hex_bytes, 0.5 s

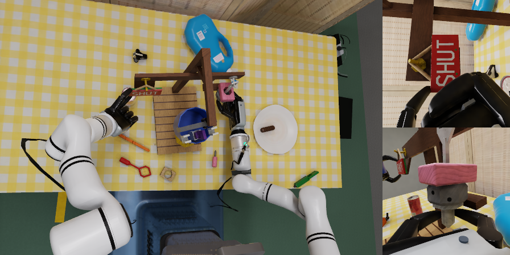R 330 898 200, -85 -8 52, 50 16 85, 17, tips -7 81 131, -5 122 138, -14 89 85, -32 88 81, -51 93 79. L 23 820 179, 42 9 90, 2 99 -11, 44, tips 13 63 135, 15 129 142, 20 86 84, 37 87 77, 56 94 73. Camera 1032, 25 96 10, 97 -25 0

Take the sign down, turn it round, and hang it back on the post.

7FA7F18017EF80280CA808027B68167FE82A80F8008008008008008008008008007F88007FF80C7EE7F7FFF800800800800800800800800800800800800800800800
